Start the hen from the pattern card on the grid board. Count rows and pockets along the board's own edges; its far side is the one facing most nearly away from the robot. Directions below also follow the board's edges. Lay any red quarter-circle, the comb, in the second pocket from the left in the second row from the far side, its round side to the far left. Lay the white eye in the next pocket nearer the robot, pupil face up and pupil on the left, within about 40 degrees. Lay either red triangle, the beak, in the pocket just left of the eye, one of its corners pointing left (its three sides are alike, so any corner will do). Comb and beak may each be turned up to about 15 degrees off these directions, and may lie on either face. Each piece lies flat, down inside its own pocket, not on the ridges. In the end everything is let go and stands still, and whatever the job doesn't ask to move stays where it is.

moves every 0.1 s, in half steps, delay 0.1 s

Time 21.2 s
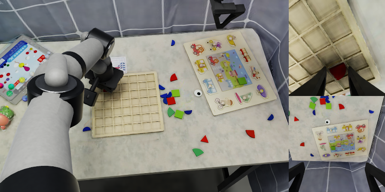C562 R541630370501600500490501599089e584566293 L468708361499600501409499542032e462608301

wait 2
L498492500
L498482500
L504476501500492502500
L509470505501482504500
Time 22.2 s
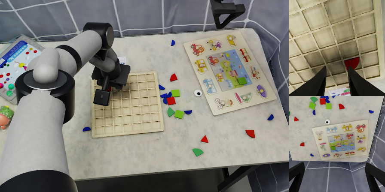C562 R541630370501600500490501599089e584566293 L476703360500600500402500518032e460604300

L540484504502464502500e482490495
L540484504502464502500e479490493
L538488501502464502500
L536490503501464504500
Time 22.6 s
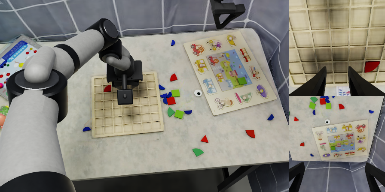C562 R541630370501600500490501599089e584566293 L486701359501600499400501491032e457602300

L538490501501464504500
L538492499502462502500
L538492499500464502500
L536494499500464502500
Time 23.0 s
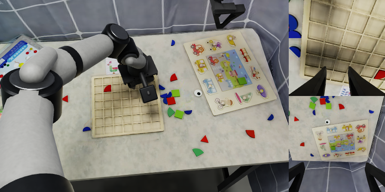C562 R541630370501600500490501599089e584566293 L495699360501600500407501463032e456601299

L543494498499464504505
L547494495500466502505
L549494497500466502500
L551496495500466502500
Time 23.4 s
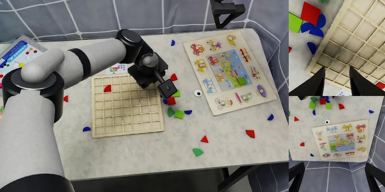C562 R541630370501600500490501599089e584566293 L503699360500600500421500438035e457601299

L553498493500464502500
L554498491500464502500
L556500490498466500500
L558502490498466500500
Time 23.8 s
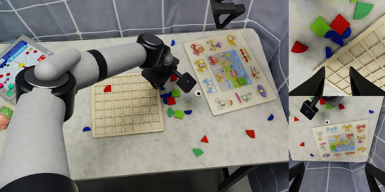C562 R541630370501600500490501599089e584566293 L511698360499600501442500419036e461602301

L558502492498466500500
L560500492498466500500
L553502493500464500500
L553504495500462500500
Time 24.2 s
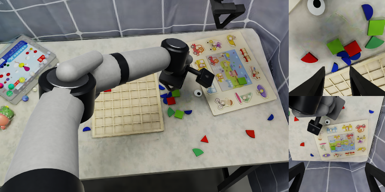C562 R541630370501600500490501599089e584566293 L522698359498600500465500406036e469606302

L557506496500464498500
L559504496500464498500
L557506494500464500500
L553506495500468500500
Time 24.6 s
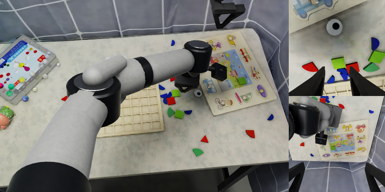C562 R541630370501600500490501599089e584566293 L531699359498600499493499400036e479610302

L541504496502480498500e539520495
L533506497502482498500e533518495
L524508499502482500500
L522508499502484502500
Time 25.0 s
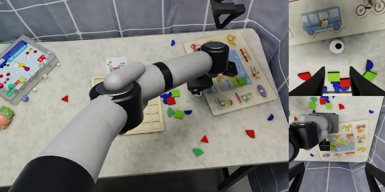C562 R541630370501600500490501599089e584566293 L538701358500600499511499401036e488614302

L524502499502488500500
L520500501502492500500
L510504501502490500500
L508506503502488500500
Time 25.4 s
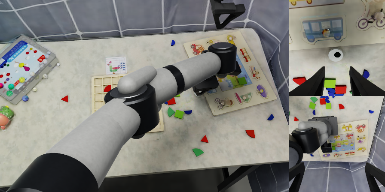C562 R541630370501600500490501599089e584566293 L541702358500600498520499402036e494615300

L508508501502488502500
L510506501502488502500
L514502500502492500500e513512496
L510498501e500514498
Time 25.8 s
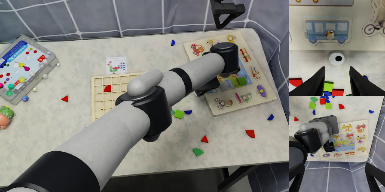C562 R541630370501600500490501599089e584566293 L542704359499600499529500404036e499615299

L507500495
hold
hold
hold
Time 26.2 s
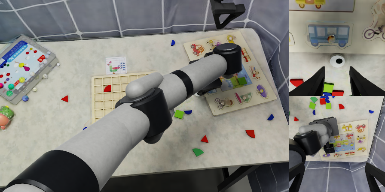C562 R541630370501600500490501599089e584566293 L543704359499600500529500404036e499617299

hold
L500514500
L500528500
L500532498
L508522497
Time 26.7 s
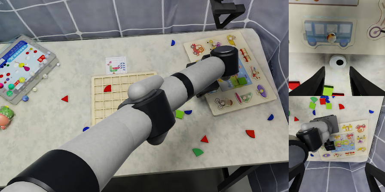C562 R541630370501600500490501599089e584566293 L541708358498600499530499405036e500618299

L512510502e500522498
L508508501e492526499
L507506497500500498495
L496506499500498500495
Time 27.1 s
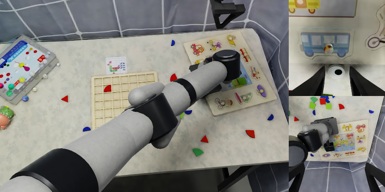C562 R541630370501600500490501599089e584566293 L544709358500600500529501404035e501620298

L496504499500500500492
L500502500500500500492
L498502502500500500492
L500502500500500500492
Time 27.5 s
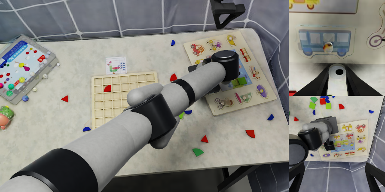C562 R541630370501600500490501599089e584566293 L543710358500600500529500404024e501621298

L498502500500500502492
L498502500500500502495
L500502500500500500495
L496476497500500498506
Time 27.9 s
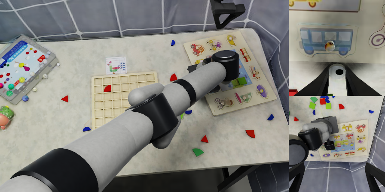C562 R541630370501600500490501599089e584566293 L543710359499600500530501405023e500620298

L492450499
L482458514
L481480520505498505500
L493496505
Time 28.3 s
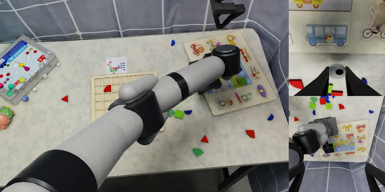C562 R541630370501600500490501599089e584566293 L543704358501600500529500404023e495620300

L494498501
L496498501e498506500
L495498503
hold
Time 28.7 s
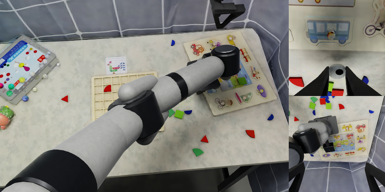C562 R541630370501600500490501599089e584566293 L542704358499600500529501404023e495620300

hold
hold
hold
L490492499500510500500
L480486497500520500500
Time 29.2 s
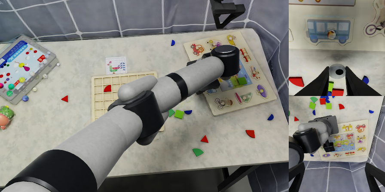C562 R541630370501600500490501599089e584566293 L542704358500600500528500404023e494620300

L454488498500530502500
L436490499502536502500
L430494498502538502500
L428494498499538504500
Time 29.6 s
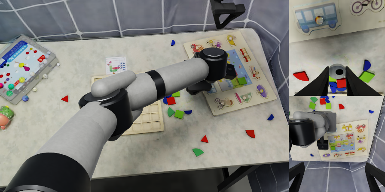C562 R541630370501600500490501599089e584566293 L536701356501600500506500400023e480619301

L432494498499538504500
L436494497502540502500
L436496495500540500500
L432498494500538502500
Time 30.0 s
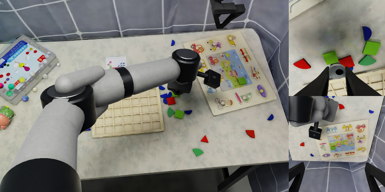C562 R541630370501600500490501599089e584566293 L524700355500600500477500403023e465614301

L432496496502538502500
L434496495502538502500
L434496495502538502500
L434498497501538504500
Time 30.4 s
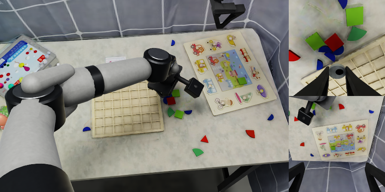C562 R541630370501600500490501599089e584566293 L512699353501600499451500413023e453609298

L436498497502540502500
L440498496502540502500
L438500495502538502500
L440500498502538500500
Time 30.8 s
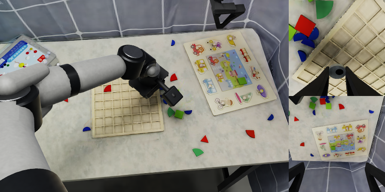C562 R541630370501600500490501599089e584566293 L501699351499600499428499430023e446605295

L437500499502538500500
L431502500502538502500
L436504499500538502500
L439504500500538500500
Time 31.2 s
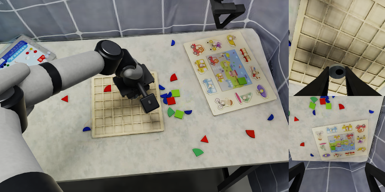C562 R541630370501600500490501599089e584566293 L490699350499600499411499454023e442602293

L439504501502538498500
L439506501502538500500
L463500505500520500500
L471502506500520500500
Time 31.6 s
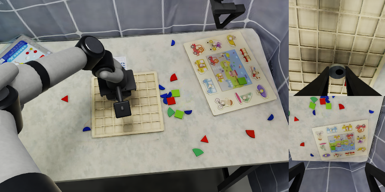C562 R541630370501600500490501599089e584566293 L478701350498600500402498479023e440602292

L473504504500526498500
L469508504500522500500e498512500
L485510504500522498500e501516504
L490516501498522498500
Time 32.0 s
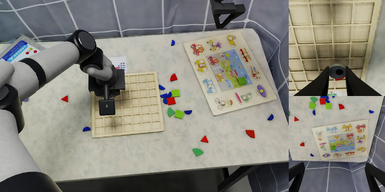C562 R541630370501600500490501599089e584566293 L471701352498600502400498495023e441602292

L488518498496518497500
L500510500498510498500
L506506501
L504510503
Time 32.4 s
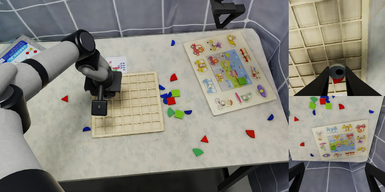C562 R541630370501600500490501599089e584566293 L469703353498600501400498505023e442605293

L502512502
L500512500
L504512503
L504508501
